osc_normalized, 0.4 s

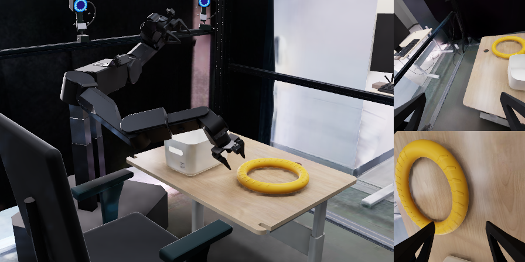R 680 -213 115, 42 27 -86, -57 -66 -49, 66. L 267 301 484, 92 1 -40, -13 -94 -31, 99. Camera 1085 -1723 804, -33 88 -34, 94 35 0

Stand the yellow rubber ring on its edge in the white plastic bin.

[0.008, 0.017, -0.106, 0.069, 0.041, -0.050, -0.37, 0.000, 0.000, 0.000, 0.000, 0.000, 0.000, -0.98]
